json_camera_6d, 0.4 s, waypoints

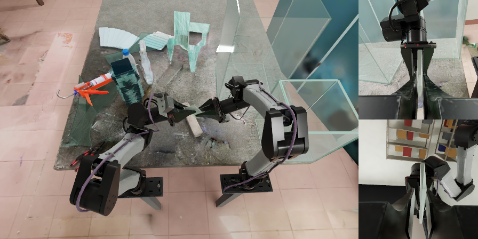R 76 -26 762, -90 32 28, 22 91 -35, 16. L 48 -34 714, 97 -22 -7, 19 92 -34, 5. Camera 868, -2 -50 -87
{"right": {"position": [0.076, -0.026, 0.762], "rotation": [0.368, 0.258, 0.893, 0.216, 0.911, -0.352], "gripper": 0.016}, "left": {"position": [0.048, -0.034, 0.714], "rotation": [-0.144, -0.322, -0.936, 0.185, 0.920, -0.345], "gripper": 0.005}}

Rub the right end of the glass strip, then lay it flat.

{"right": {"position": [0.076, -0.024, 0.765], "rotation": [0.383, 0.254, 0.888, 0.219, 0.909, -0.354], "gripper": 0.030}, "left": {"position": [0.048, -0.036, 0.715], "rotation": [-0.132, -0.328, -0.935, 0.205, 0.914, -0.349], "gripper": 0.000}}
